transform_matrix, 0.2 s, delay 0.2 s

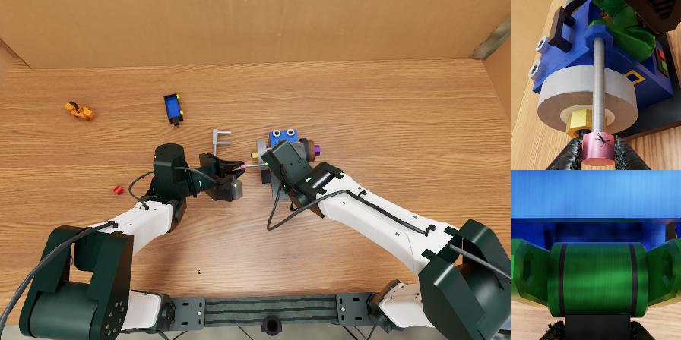R 304 -55 88, 40 3 -91, 7 -100 -1, 26. L 331 67 119, 41 -85 -34, -70 -5 -71, 15. Camera 62 39 785, 37 -2 -93, -3 -100 1
right matrix: 0.912 0.068 0.405 0.304 0.060 -0.998 0.032 -0.055 0.406 -0.005 -0.914 0.088; gripper: 0.026
left matrix: -0.580 -0.705 0.408 0.331 -0.531 -0.052 -0.846 0.067 0.617 -0.708 -0.344 0.119; gripper: 0.015

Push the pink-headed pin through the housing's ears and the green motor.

right matrix: 0.912 0.068 0.405 0.304 0.060 -0.998 0.032 -0.056 0.406 -0.005 -0.914 0.088; gripper: 0.000
left matrix: -0.581 -0.705 0.407 0.331 -0.532 -0.051 -0.845 0.061 0.617 -0.707 -0.345 0.117; gripper: 0.000
